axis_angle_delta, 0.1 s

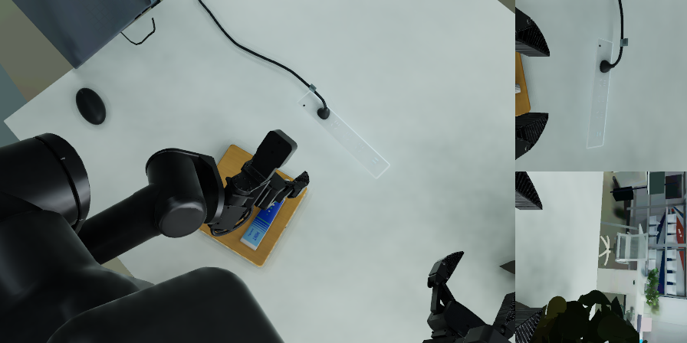R 477 -221 201, 95 16 -26, 17 -99 2, 105. L 340 175 145, 67 6 -74, 13 -99 4, 66. Camera 142 43 957, 16 20 -97, 77 -64 0

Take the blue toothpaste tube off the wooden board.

left position: -1.8 -0.9 -0.8; rotation: -0.23 0.93 0.30 3.4; gripper: 6.5
